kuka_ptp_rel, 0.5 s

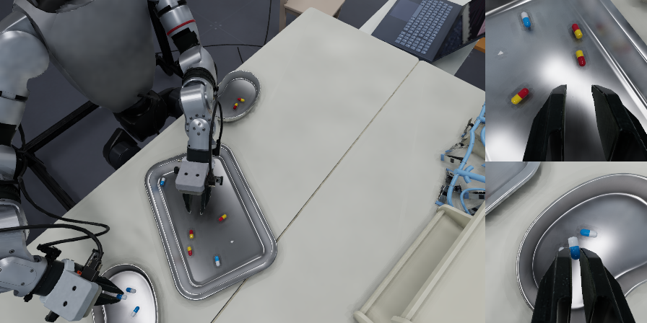R joints -30 -58 -2 22 17 51 50, 337 -316 51, 62 23 -75, 33 -95 -2, 7. L joints -56 -3 -30 18 -15 62 -17, 331 -115 40, 39 -63 -67, -83 -55 4, 21. Camera 503 -177 563, -28 35 -89, 77 64 1

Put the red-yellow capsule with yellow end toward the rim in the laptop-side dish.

R: PTP_REL {A1 -1.64, A2 -0.21, A3 0.99, A4 4.43, A5 -1.04, A6 -2.78, A7 1.06}
R: GRIP(3.0)
L: PTP_REL {A1 -3.26, A2 -3.31, A3 0.50, A4 8.17, A5 0.78, A6 -4.10, A7 0.51}
L: GRIP(20.3)
